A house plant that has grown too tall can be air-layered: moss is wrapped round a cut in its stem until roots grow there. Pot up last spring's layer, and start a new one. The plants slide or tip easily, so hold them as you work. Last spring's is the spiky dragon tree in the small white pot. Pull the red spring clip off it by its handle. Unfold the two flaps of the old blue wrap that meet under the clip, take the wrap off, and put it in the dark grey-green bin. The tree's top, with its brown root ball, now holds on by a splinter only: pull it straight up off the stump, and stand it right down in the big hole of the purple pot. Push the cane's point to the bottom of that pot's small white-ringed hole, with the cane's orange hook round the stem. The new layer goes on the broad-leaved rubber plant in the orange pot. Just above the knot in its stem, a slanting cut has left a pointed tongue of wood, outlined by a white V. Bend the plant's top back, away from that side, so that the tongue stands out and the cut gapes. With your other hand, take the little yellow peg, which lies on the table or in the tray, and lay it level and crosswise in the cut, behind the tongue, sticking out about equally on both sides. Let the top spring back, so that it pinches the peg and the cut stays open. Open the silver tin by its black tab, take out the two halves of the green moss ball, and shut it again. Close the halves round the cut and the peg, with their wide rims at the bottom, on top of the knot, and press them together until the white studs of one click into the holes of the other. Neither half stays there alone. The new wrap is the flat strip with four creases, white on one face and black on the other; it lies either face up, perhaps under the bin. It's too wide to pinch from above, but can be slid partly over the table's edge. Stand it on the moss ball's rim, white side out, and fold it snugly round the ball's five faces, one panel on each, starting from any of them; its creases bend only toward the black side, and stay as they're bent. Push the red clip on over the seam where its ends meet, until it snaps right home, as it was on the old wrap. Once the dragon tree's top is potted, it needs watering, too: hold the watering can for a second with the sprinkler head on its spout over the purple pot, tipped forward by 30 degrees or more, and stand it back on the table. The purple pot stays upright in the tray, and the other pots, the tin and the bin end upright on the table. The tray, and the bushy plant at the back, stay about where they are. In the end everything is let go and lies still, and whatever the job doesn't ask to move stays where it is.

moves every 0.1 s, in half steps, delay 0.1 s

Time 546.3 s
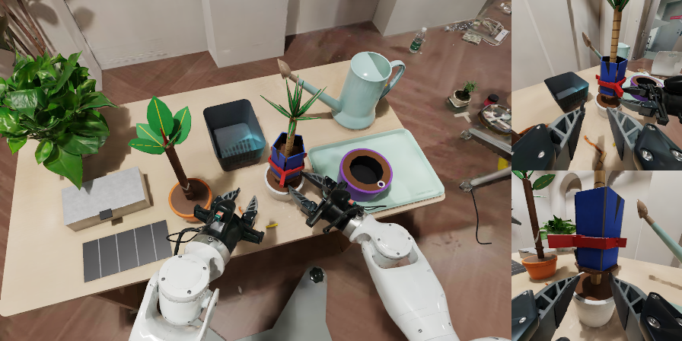C560 R528679345427509567567500574045e587652225 L498659325538541583591500459033e450657200

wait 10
L500500500506506511500
L500500500511512523500
L500502498512514527500
L500502498511514527500
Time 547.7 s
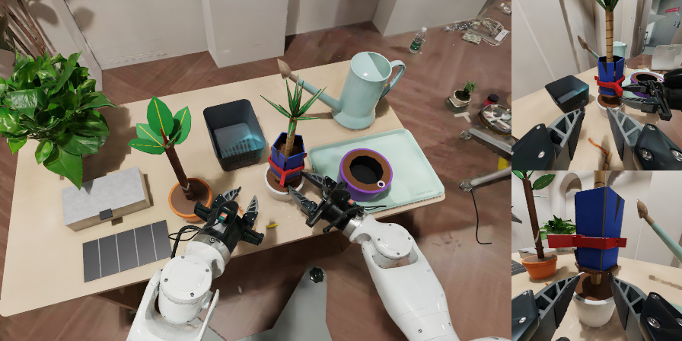C560 R528679345427509567567500574045e587652226 L498658325538540583588514454033e445656202

L500502498511514527500
L498500500512512527500
L500502498507508516500
L500502498501504504500
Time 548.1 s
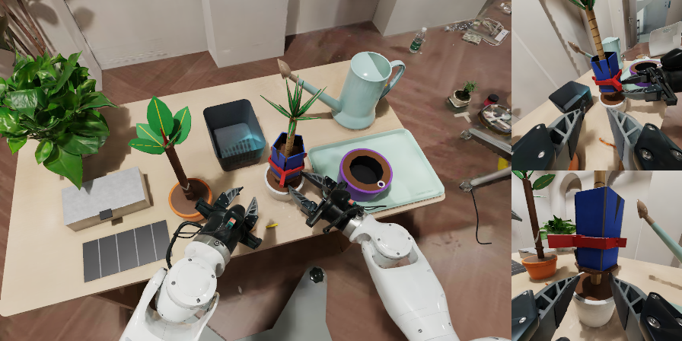C560 R528679345427509567567500574045e587652226 L498658325538541583580531449033e437655205

hold
hold
hold
Le473492512
Le449482526
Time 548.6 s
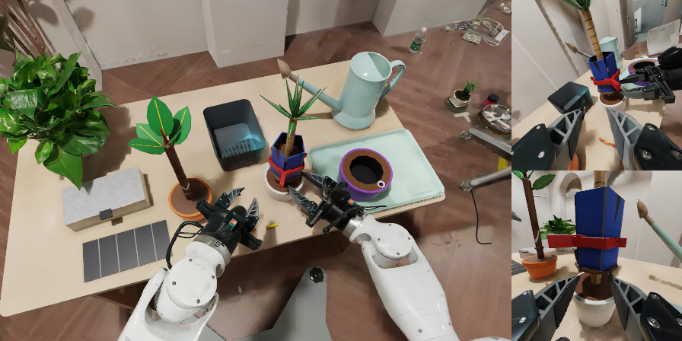C560 R528679345427509567567500574045e587652226 L498658325538541583580530448033e434654207

Le439476534
Le439472538
Le435466543
L496504499e432460549
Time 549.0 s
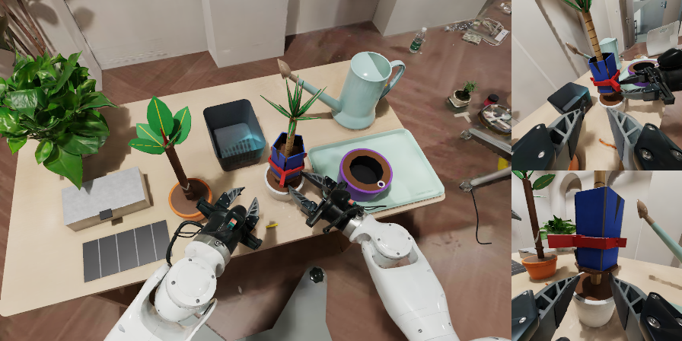C560 R528679345427509567567500574045e587652226 L499658325539540583580530448033e425650213

L494506499e432454551
L492508498e433450553
L488508499e437446556
L488510499e440440559
